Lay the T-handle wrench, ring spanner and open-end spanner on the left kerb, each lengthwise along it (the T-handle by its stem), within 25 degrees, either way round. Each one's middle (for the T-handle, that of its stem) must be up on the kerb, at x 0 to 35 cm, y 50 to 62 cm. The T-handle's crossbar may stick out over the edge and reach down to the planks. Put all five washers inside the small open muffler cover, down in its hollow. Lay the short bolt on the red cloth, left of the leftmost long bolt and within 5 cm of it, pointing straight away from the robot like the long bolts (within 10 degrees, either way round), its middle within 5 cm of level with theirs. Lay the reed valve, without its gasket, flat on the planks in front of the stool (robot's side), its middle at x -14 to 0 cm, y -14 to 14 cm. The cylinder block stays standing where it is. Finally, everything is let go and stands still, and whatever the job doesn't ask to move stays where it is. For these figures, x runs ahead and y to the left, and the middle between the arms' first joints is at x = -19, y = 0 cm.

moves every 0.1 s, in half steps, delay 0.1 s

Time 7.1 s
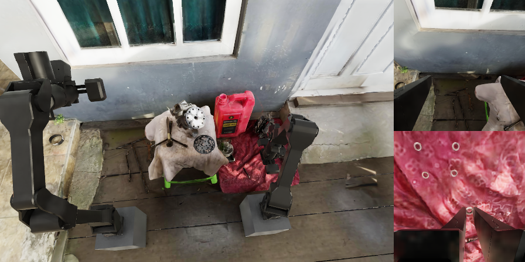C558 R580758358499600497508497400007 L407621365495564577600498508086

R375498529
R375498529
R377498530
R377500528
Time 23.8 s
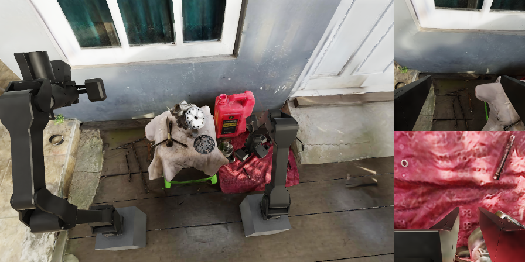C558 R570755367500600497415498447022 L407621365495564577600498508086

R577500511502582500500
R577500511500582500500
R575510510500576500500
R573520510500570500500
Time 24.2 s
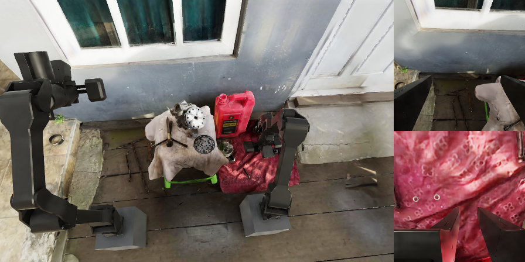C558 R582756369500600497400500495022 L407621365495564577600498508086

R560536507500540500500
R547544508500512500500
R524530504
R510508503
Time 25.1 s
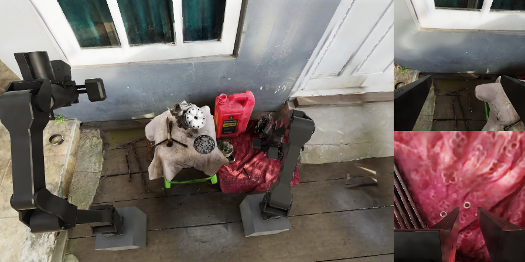C558 R593763370499600497402500518022 L407621365495564577600498508086

R501524506
R499528506
R500522504
R500512502
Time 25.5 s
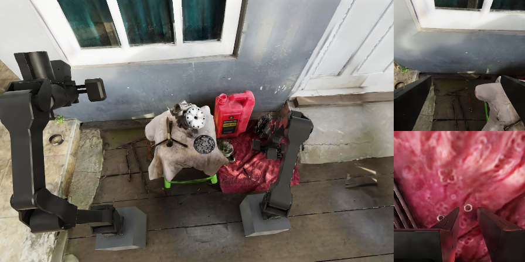C558 R593769371499600496402500518022 L407621365495564577600498508086

R502506500
R502506500
R500504502502500500484
R500502502502500500484
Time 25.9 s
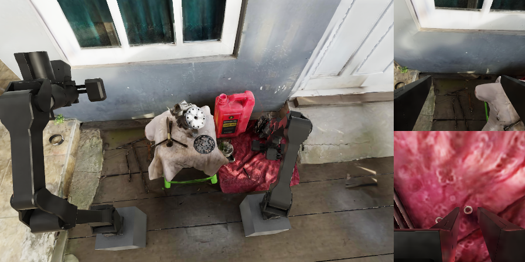C558 R593769371500600497402500518011 L407621365495564577600498508086

R498502500500500502495
R500498504
hold
hold
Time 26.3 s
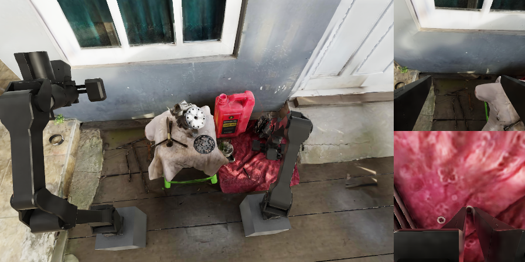C558 R593769371499600497402500519007 L407621365495564577600498508086

R498478498
R498456498
R486434501502488500500
R474424498500478500500
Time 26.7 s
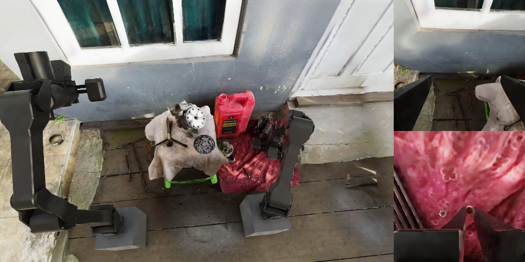C558 R593762370499600497401500517007 L407621365495564577600498508086

R450450494500450500500
R433482490500430500500
R421502485500418500500
R421500489502418500500
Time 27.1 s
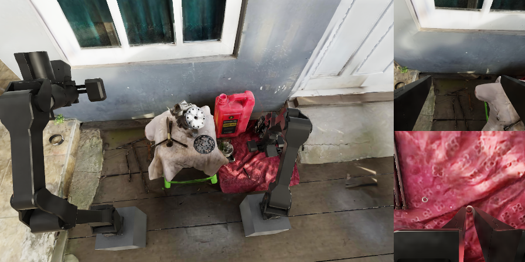C558 R581756369499600496404498474007 L407621365495564577600498508086

R421502489502418500500
R421502489500420500500
R419502489500420500500
R419502489500420500500
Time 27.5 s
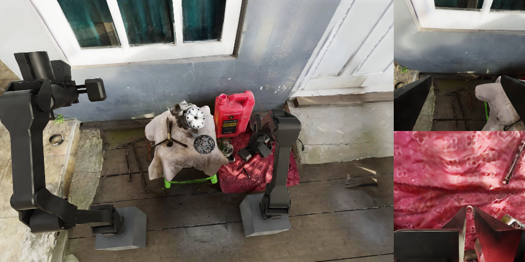C558 R566756367500600496433497426007 L407621365495564577600498508086

R421502489502418500500
R421502489502418500500
R421504489500420500500
R423506487500420500500
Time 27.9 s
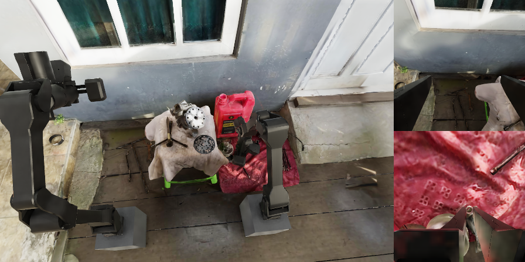C558 R551757366500600497484497401007 L407621365495564577600498508086

R443510489500444500500
R458514494500466500500
R472518498500488500500
R478522498
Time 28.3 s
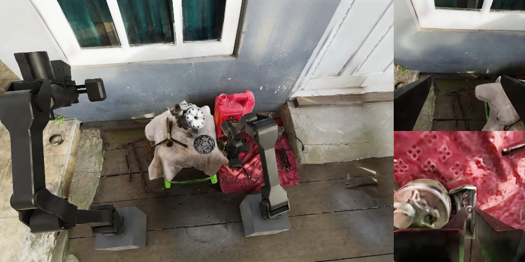C558 R541760365500600497512497401007 L407621365495564577600498508086

R488514499500500500515
R496502502500502500515
R500498504502500500510
hold
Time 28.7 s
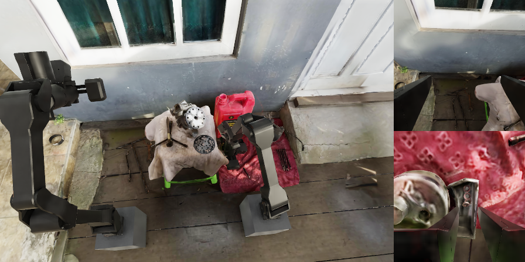C558 R540761365500600496512496401023 L407621365495564577600498508086

hold
hold
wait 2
R512480503500516502500
R524462504502532502500
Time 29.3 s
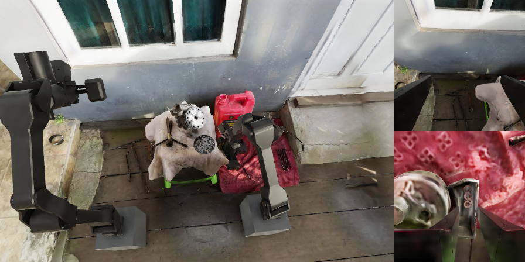C558 R540760366500600498510498400022 L407621365495564577600498508086

R563466509504558504500
R593478514503574506500
R617490520505584506500
R617498518505582506500
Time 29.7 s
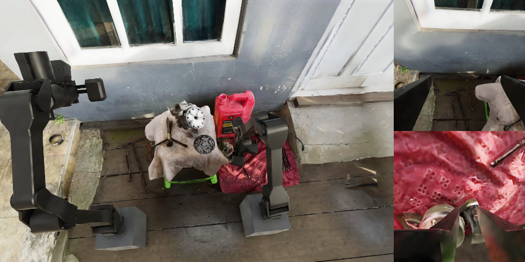C558 R557755367497600501462500407022 L407621365495564577600498508086

R619502518505582506500
R619500520505582508500
R617500520505582508500
R619500520505584508500
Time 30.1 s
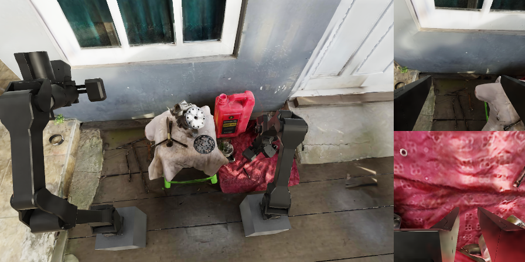C558 R580755370495600507418500443022 L407621365495564577600498508086

R615512518503576506500
R609524517503566506500
R581536515502536502500
R555544509500512502500
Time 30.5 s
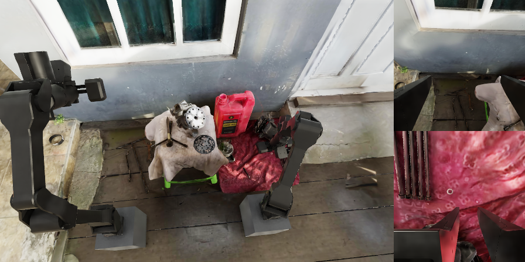C558 R600759373497599511401499485022 L407621365495564577600498508086

R524528504
R506510501
hold
hold
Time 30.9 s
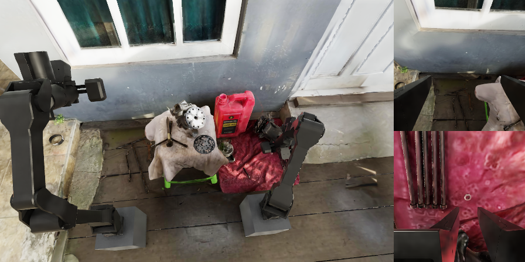C558 R603763374496599511401498484022 L407621365495564577600498508086

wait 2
R500510498
R500520496
R500528498
R500532500
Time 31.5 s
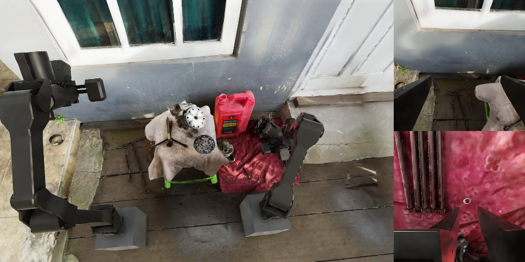C558 R603766373496599511401498484022 L407621365495564577600498508086

R500524500
R500514500
R502506502
R500506500
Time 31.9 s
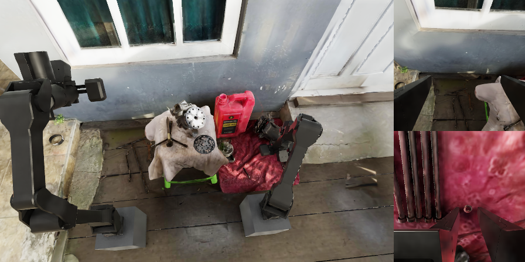C558 R603769373496599510401498484022 L407621365495564577600498508086

R500504502500500500484
R500504502500500500484
R498504500
R492502499
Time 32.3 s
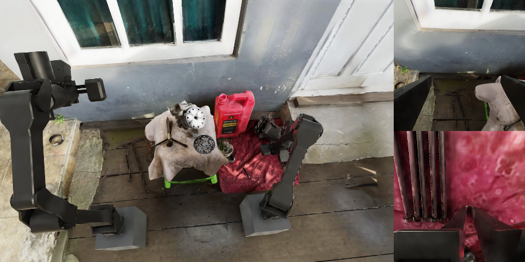C558 R605769373498599511401500485007 L407621365495564577600498508086

R492502499
R492504499
R494504499
R496502500
R494502499
R494502499
R494502499
R494502499
R494504497
R496502500
R494502499
R494482499
R494460499
R478436496500486500500
R468424495500474496500
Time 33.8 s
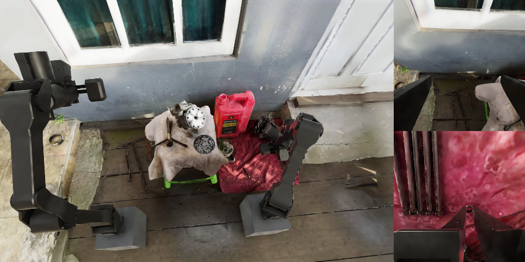C558 R602763373495599511402497482007 L407621365495564577600498508086

R433452490499448494500
R405486484495430494500
R389502480495420494500
R391500481497420492500
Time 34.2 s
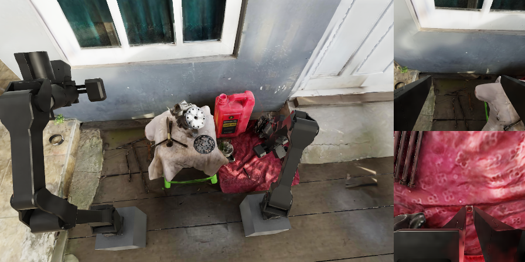C558 R585757371494600506419499441007 L407621365495564577600498508086

R393502483497420492500
R393502483497420492500
R391500483497420494500
R391502483495420494500
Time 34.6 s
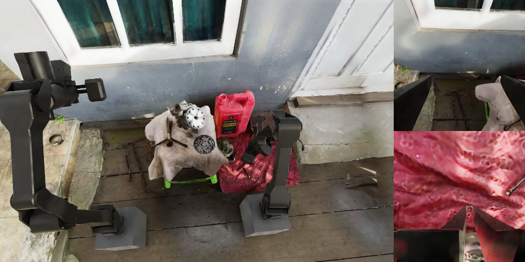C558 R564757368496600501463499407007 L407621365495564577600498508086

R401504485497426494500
R411506486497430494500
R439510491498456496500
R460512497500478496500
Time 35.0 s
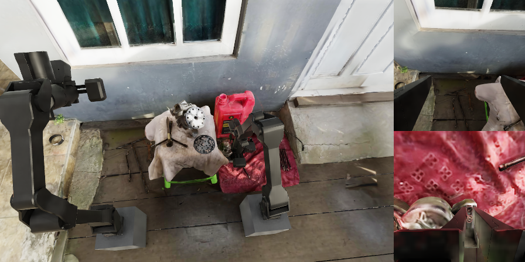C558 R546759366499600497510497401007 L407621365495564577600498508086

R476516498500494498500
R478520500
R488512501502500500515
R498502502502500500515
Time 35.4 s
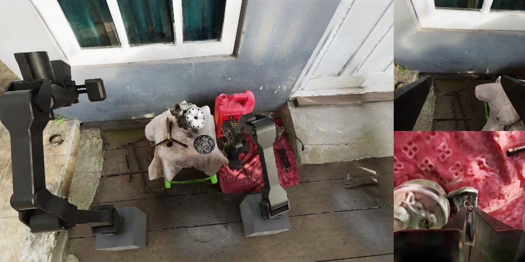C558 R542762365500600497512497401013 L407621365495564577600498508086

R502498502500500500509
hold
R500498504
R500498502
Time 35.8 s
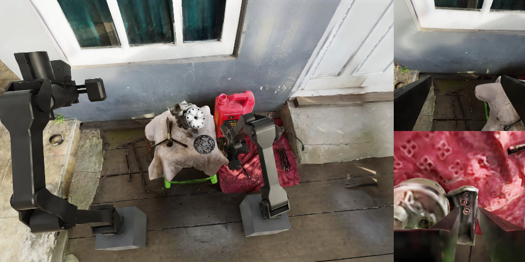C558 R542762365500600496512496401022 L407621365495564577600498508086

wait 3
R511488491500524498500
R522476482500548500500
R535484471500568500500
R543496464500574500500
